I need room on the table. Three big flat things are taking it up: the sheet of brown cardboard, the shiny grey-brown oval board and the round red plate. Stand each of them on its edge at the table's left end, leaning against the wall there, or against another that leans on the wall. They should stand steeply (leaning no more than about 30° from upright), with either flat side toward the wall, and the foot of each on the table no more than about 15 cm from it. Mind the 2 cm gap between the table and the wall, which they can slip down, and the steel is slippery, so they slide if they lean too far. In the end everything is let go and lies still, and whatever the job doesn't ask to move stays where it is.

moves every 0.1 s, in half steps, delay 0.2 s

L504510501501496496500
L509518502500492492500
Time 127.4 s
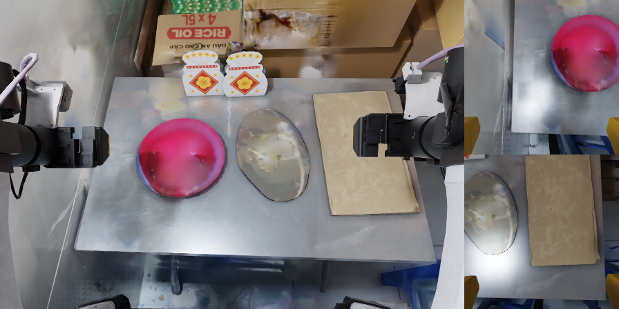C564 R559631321501587550600501496094 L423632323502587549600500496094

L517538503502480481486
L527546503507472472486
L538558497509466462482
L542560498508462458489
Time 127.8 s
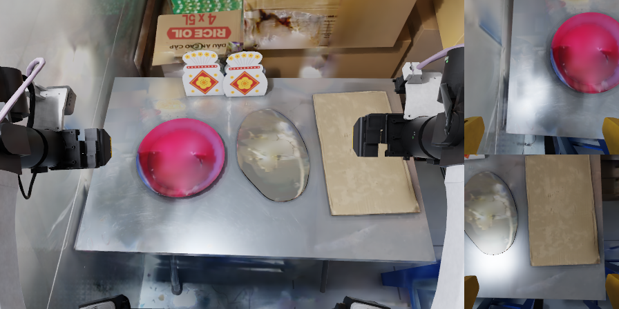C564 R559631321501587550600501496094 L423639324503588547600496502084

L544562496507460454484
L544564498507458452488
L546564497507458452483
L546562497507458452489
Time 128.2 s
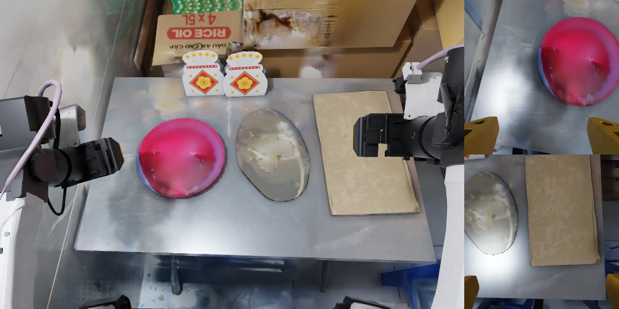C564 R559631321501587550600501496094 L428652325508585551596479519062

L544562496505458450484
L540562494505458450488
L539562492505460450485
L539562490504460448490
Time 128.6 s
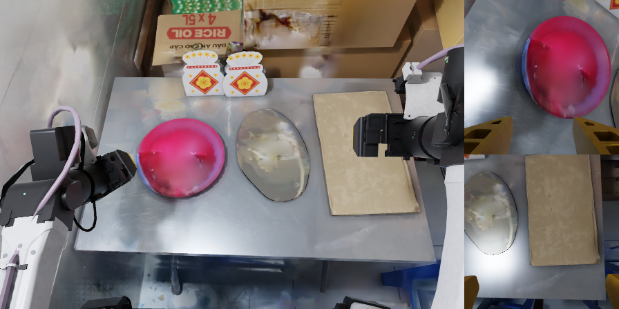C564 R559631321501587550600501496094 L433665325514581557584460536041

L537564491502460449493
L537564491502462449500
L533562490501462451500
L528552488501466455500
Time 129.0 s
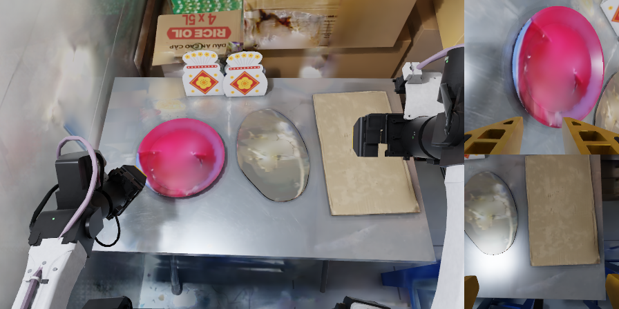C564 R559631321501587550600501496094 L438677325519575564565442549027

L523538492501472461500
L519528492500476467500
L517522495501480471500
L513518495501482475500
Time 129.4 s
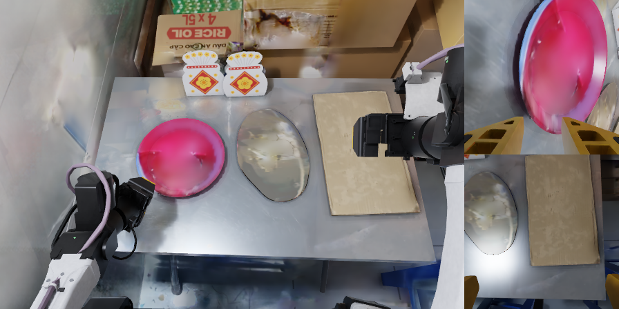C564 R559631321501587550600501496094 L441687323522570568544431558027

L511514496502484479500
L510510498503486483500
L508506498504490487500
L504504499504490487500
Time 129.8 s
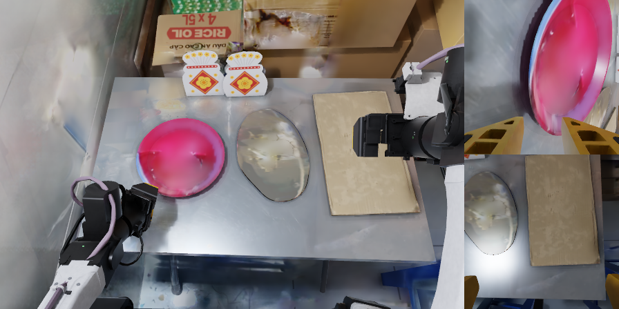C564 R559631321501587550600501496094 L443692322524568569531427561027

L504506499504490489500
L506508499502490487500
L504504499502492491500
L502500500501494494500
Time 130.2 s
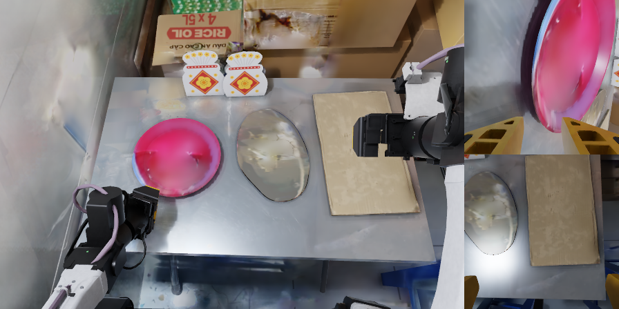C564 R559631321501587550600501496094 L444694321525566571525425561027

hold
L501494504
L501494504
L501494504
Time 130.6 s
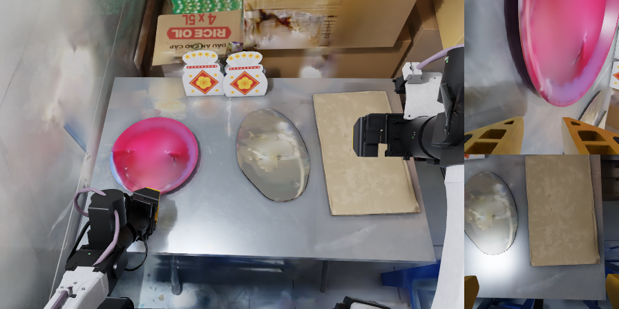C564 R559631321501587550600501496094 L445695321525565571521424562027

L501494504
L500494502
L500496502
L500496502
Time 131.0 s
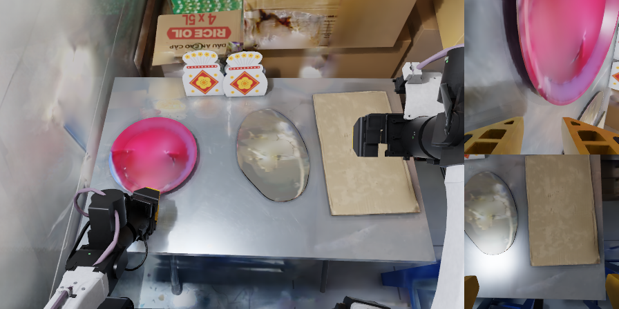C564 R559631321501587550600501496094 L445695321525565572521424562027

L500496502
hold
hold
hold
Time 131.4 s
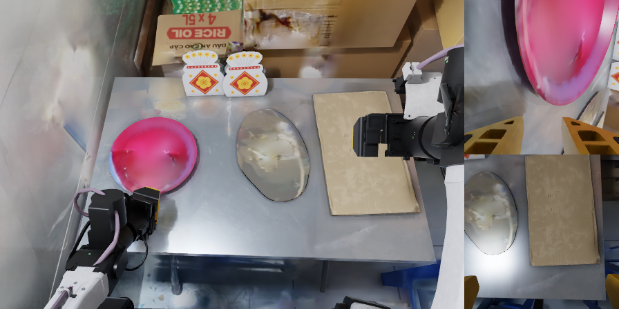C564 R559631321501587550600501496094 L445694321525565572520424562027

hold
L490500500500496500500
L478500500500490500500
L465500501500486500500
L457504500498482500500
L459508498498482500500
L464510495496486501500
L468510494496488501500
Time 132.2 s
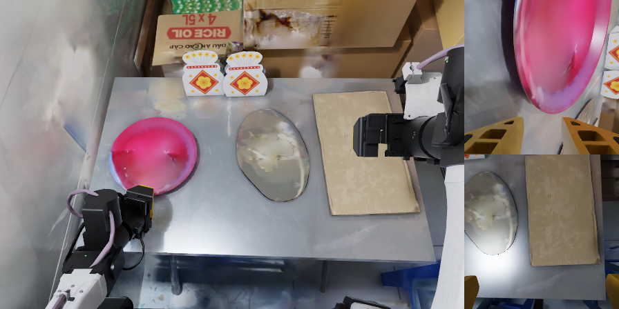C564 R559631321501587550600501496094 L441693322521563575517422561027

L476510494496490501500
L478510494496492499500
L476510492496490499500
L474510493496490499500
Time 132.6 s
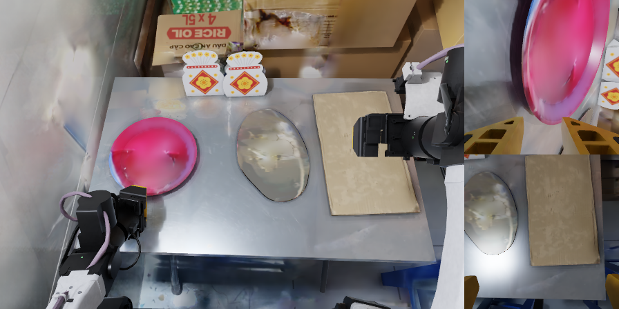C564 R559631321501587550600501496094 L437693322516563576514422562027

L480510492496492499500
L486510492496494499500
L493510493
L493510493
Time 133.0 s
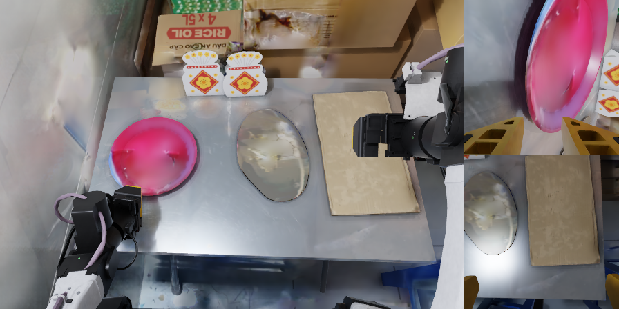C564 R559631321501587550600501496094 L434693322513563577511422562027

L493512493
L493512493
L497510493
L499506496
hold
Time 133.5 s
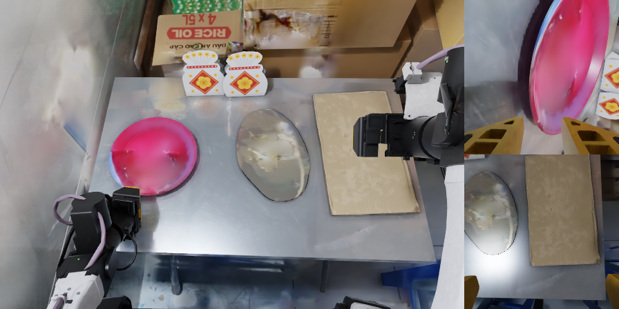C564 R559631321501587550600501496094 L433693322512563576510423563027

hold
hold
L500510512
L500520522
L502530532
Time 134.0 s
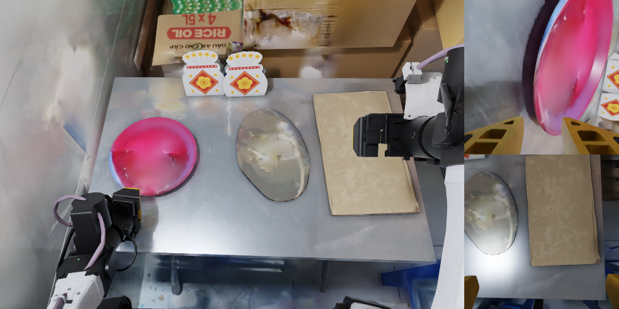C564 R559631321501587550600501496094 L433694322512564576510423563027

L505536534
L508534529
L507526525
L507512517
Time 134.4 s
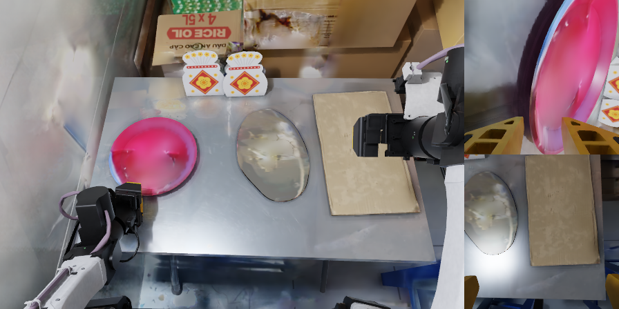C564 R559631321501587550600501496094 L432699327512564576509423563027

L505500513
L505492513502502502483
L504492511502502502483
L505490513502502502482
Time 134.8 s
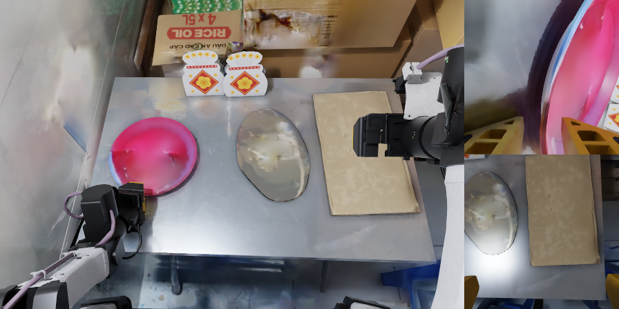C564 R559631321501587550600501496094 L433702328512565575508424565022

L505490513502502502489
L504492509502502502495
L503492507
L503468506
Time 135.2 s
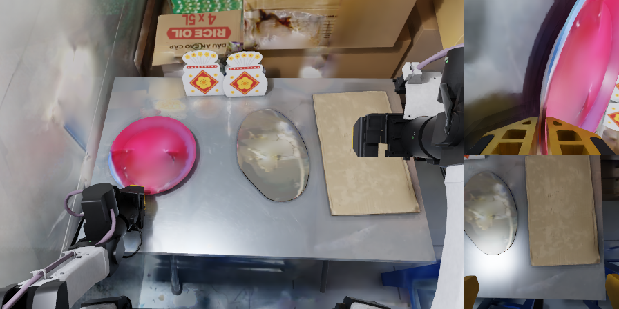C564 R559631321501587550600501496094 L433701329512565575509424564005

L503444506
L503428506
L502420512510500500496
L502430522515500501496
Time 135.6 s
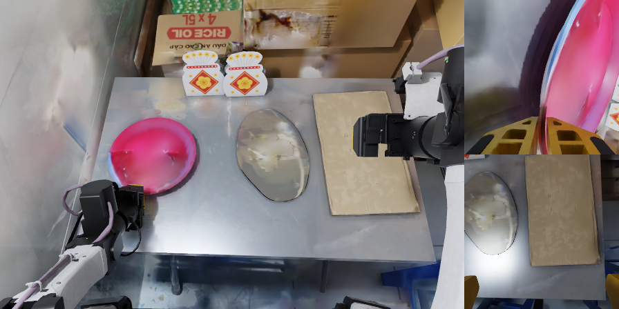C564 R559631321501587550600501496094 L433699328512569572509427568005

L501440526518502500496
L501452524516502501496
L502460520514502499496
L502460520514502499496
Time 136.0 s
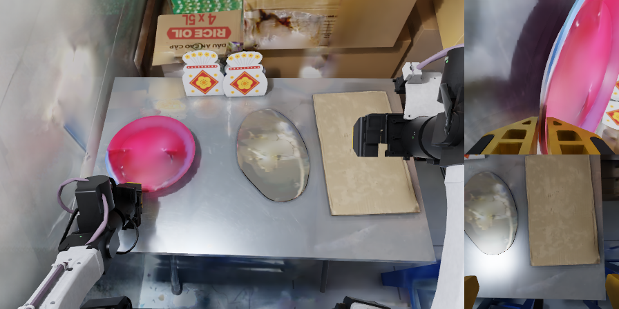C564 R559631321501587550600501496094 L433695327511569571509428569005

L500458520516502499496
L500464518515500501496
L502476512508502500496
L501490506
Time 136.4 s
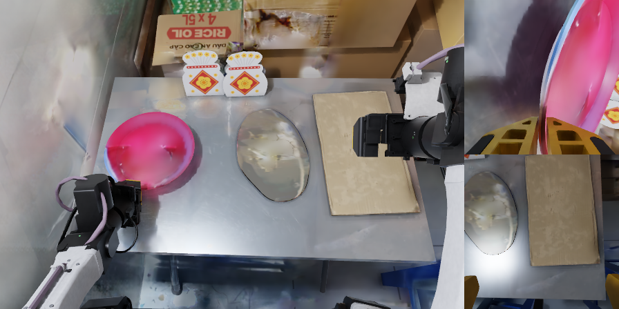C564 R559631321501587550600501496094 L433692329511567573509426566005

L500496502
hold
hold
L499498504501502504496
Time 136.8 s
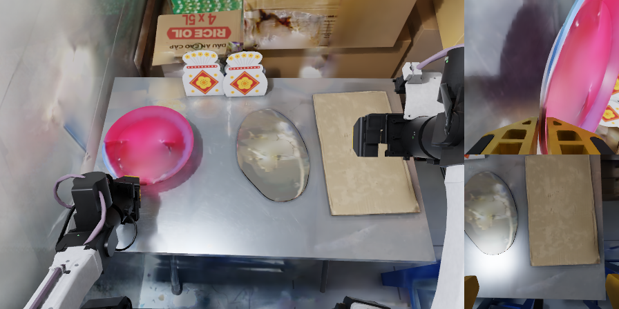C564 R559631321501587550600501496094 L433690330511565575510424564005

L496494509500504510496
L484486523498506523496
L474482534497508535496
L467486539494508544496
L463490538493510550496
L461490538492510553496
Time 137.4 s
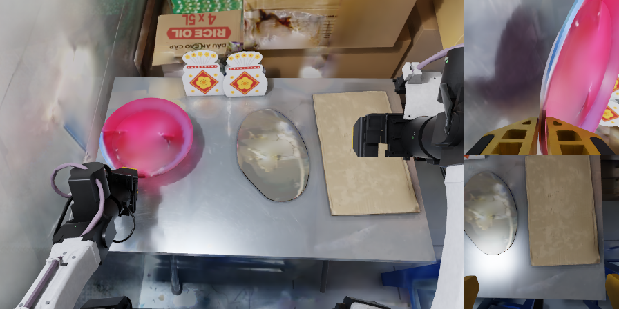C564 R559631321501587550600501496094 L432686334508565576519424563005

L459490541492510554496
L459488541492510554496
L459488539490510555496
L459488539488508555496
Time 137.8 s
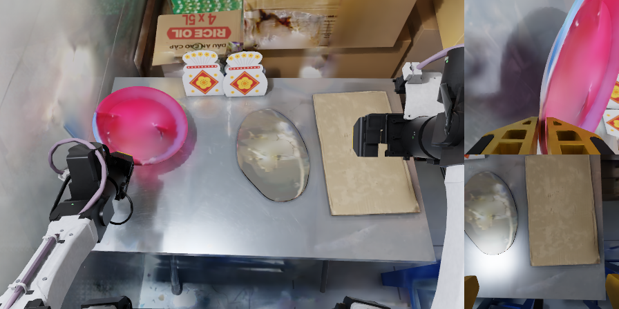C564 R559631321501587550600501496094 L427681342498566575539432561004

L459486539488508555496
R499506506500502500500 L459486539488508555496
R497510515500506500500 L459486539488508555496
R491528536498516498493 L460488536488508553496
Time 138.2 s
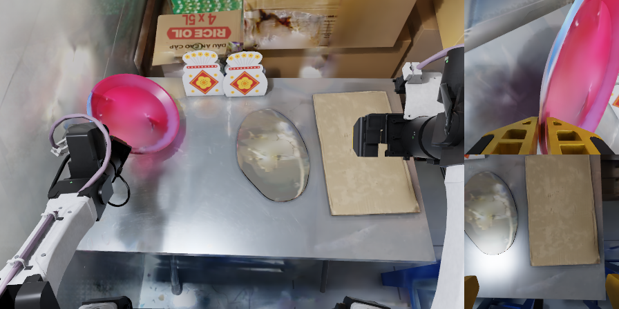C564 R559631321501587550600501496094 L422677349486566574559445559004

R484546554496524499493 L461490532488506551496
R489550547494528499500 L468496523488504541496
R493554546494534499493 L470498522487502539496
R490550551497538496493 L472496522487502537496
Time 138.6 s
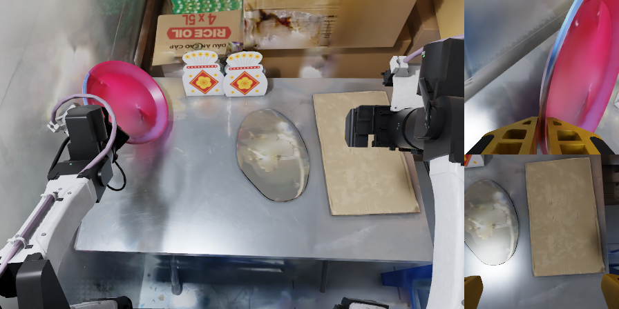C564 R556635327503586551600500493088 L417672356476562574573461556004

R486554556499538496500 L470496524487500539496
R486562556497542496493 L468494525487500539496
R488562555499544494493 L467494527487500539496
R488560555501544494500 L467492527489500539496
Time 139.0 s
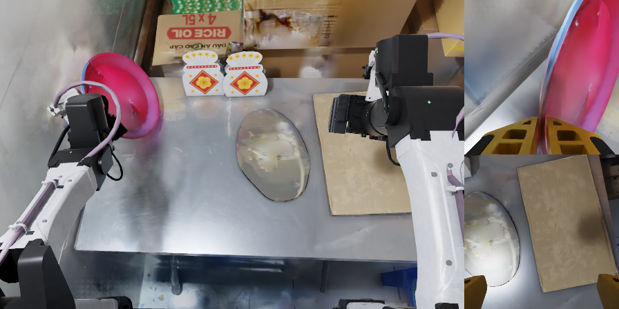C564 R553643337511586549598499480080 L414669360469560574581476554004

R490564553503542493492 L463490528489500539496
R490564551505542493492 L461488528487500539496
R488566551502542491500 L459486530487498539496
R496546531503534493500 L467496521490496531496
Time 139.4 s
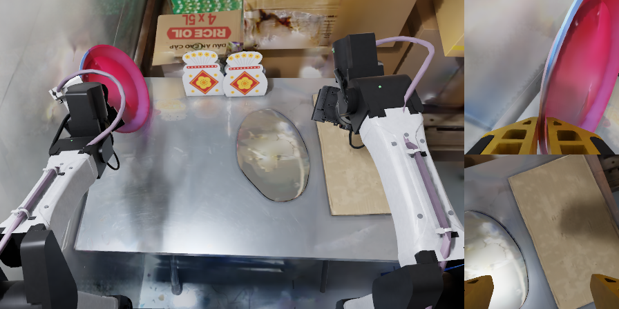C564 R549653347522586547593496463070 L411665365462556573585491551004

R496544533505534493493 L464502515491494526496
R492538542513534491493 L462504514491494526496
R484556552510536490500 L457502519491494526496
R489540539509528492500 L461504512492492522496
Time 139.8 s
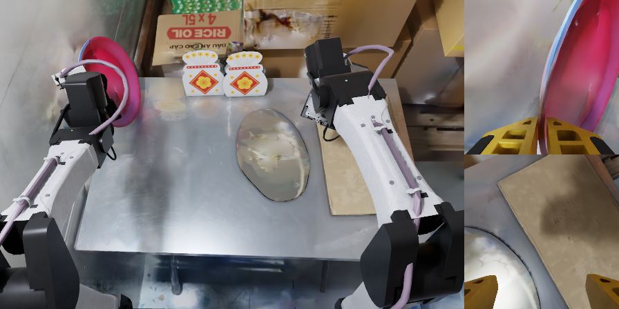C564 R546662353531585542586493450063 L409662370457552573587504549004

R492532540513530493500 L462510503493492516496
R490524551519532492500 L467516500494492511496
R483540558521534492500 L467520500493492507496
R488532543515528493500 L471522499493490505496
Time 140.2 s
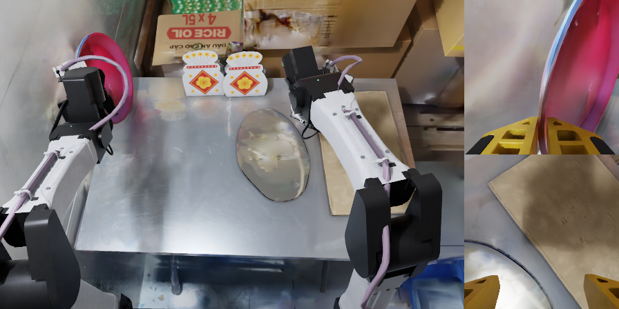C564 R544673358539584538579490440062 L406661372453549573587512547004

R490532541517528493500 L475524499495492505496
R487530549521530492500 L479522498494492503496
R480544555522532490500 L479522496496492503496
R485532540517526493500 L481524496494492503496
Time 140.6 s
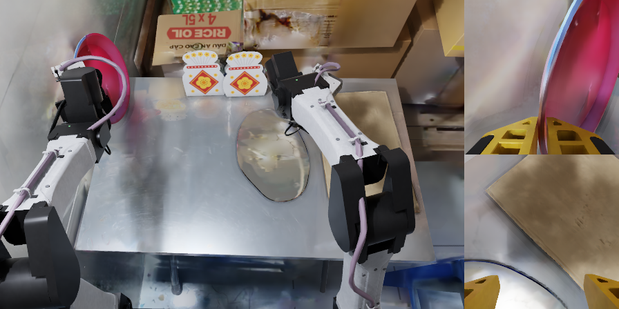C564 R541682364546581536571490430062 L404661372452549573587514547004

R488528535519524492500 L481530496494492503496
R493516538521524494500 L480534494492492502496
R491520538521522492500 L482538493492490502496
R490526532517520493500 L482542491492490502496
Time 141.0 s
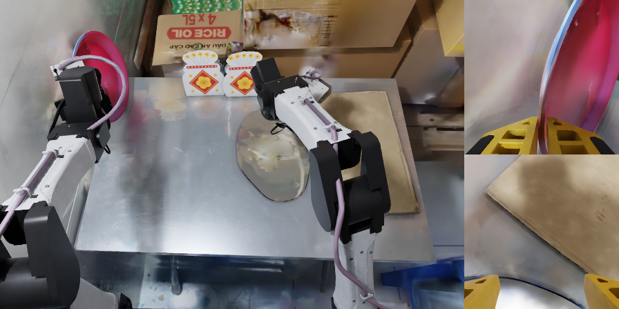C564 R538691369553578533562491422062 L404660373452548574587514547004

R491520528517516493500 L482542491492490502496
R493508526515514495500 L482542491492492502496
R494502524515512495500 L482544489490490502496
R494500522513510495500 L483548487490490502496
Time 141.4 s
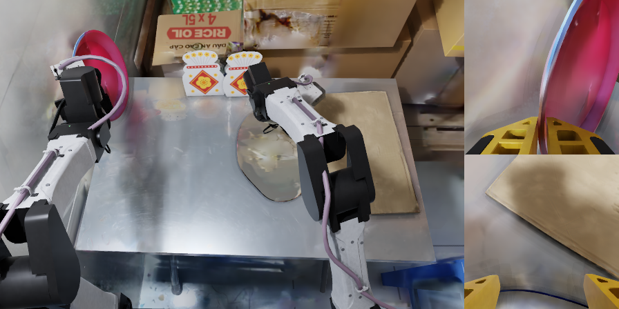C564 R537697372557576532556493417062 L404660373452547574587514547004

R493504518511510494500 L483550487490490502496
R493508518511508494500 L483548487490490502496
R493508518511508494500 L483552485488492502496
R497504515509508494500 L482554483488492500496
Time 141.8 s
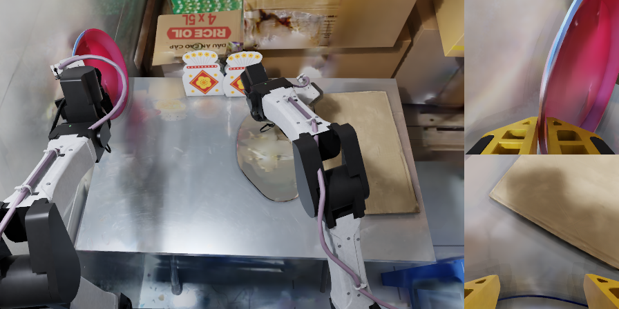C564 R536698374559574533552496415062 L404660374452546575587513548004

R497498515509506494500 L482554483488490500496
R498492513507504495500 L482552483488490500496
R498490511507504495500 L483550485488490500496
R498492509505502495500 L482550483488490500496
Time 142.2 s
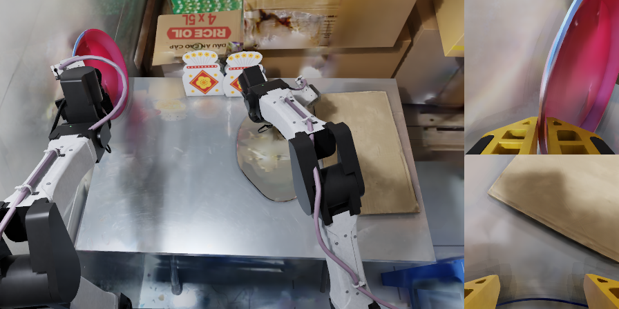C564 R536700375560573532550497414062 L404661374452546575587513548004

R498494509505502495500 L483550485488490500496
R497496505 L485544485490492502496
R499498504 L488526488494494501496
L493512493
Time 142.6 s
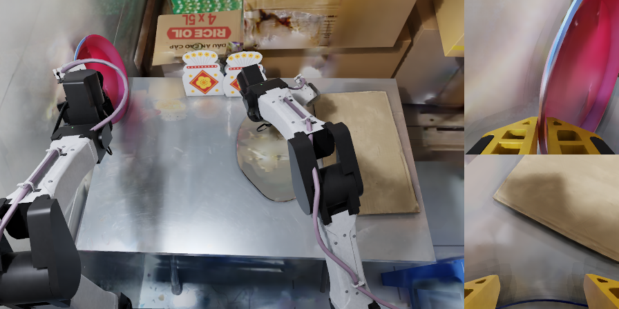C564 R535699376561572533550498413062 L403664373451548572586515549004

L495512493
L495510495
L495510495
L495510495
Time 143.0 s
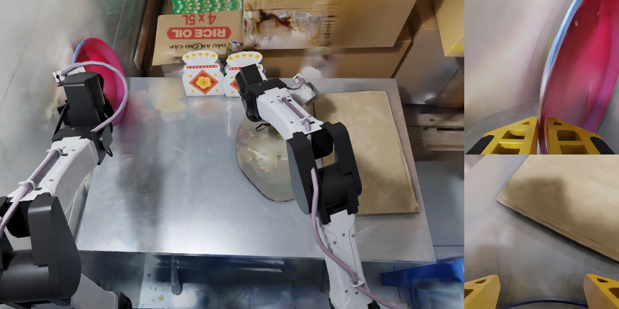C564 R535699376562571534549499413062 L402665373450549572585515550004

L497508494
L497508496
L497508496
L497508496
L497508496
L497508496
L497506496
L499506496
L500506498
L500506498
L500506498
L500506498
L500506498
L500506498
L500504498
L500504498
L500504498
L500504498
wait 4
L502504500498500500514
L502504502498500500510
L508496509504500497508
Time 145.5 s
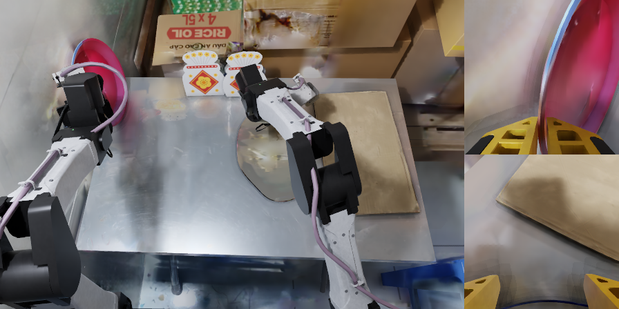C564 R535699376562571534549498413062 L402666372449549570585516550006

L519466523517502493500
L521454524522502490500
L523454522522502490500
L531446512524502487500
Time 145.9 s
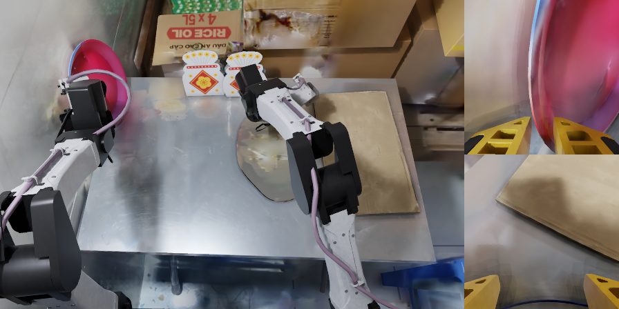C564 R535699376562571534549498413062 L400672369446553565584525549015

L539440503524502487500
R502508500 L549428489524502487500
R502516500 L558406485530502488500
R504524497 L566394485534502487500
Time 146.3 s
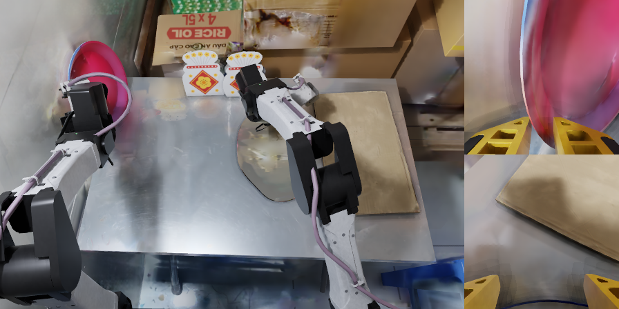C564 R535699376562571534549498413062 L400675366445556562583528548015

R504530497 L567398487536500485500
R505530495 L563410490533500483500
R504530491 L558420495533500483500
R506526489 L545426503533500483500
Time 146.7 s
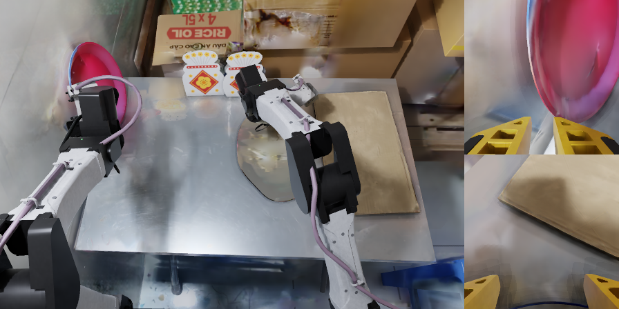C564 R535701377561571535549500413062 L407669360445555563583530547015

R506526487 L544432506533500481500
R506526487 L544436506531500482500
R506526487 L546436507531502482500
R506526487 L545434510533502481500
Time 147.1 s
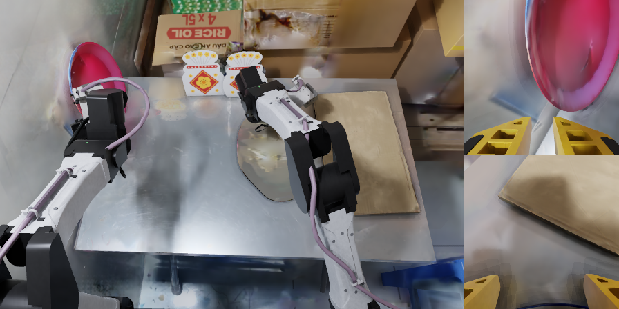C564 R535702378561571535549500413062 L410668358444554563582530548015

R506526487 L544434508533500481500
R506526487 L544436508531500482500
R506526487 L542438508531502480500
R506524487 L537438511533502479500
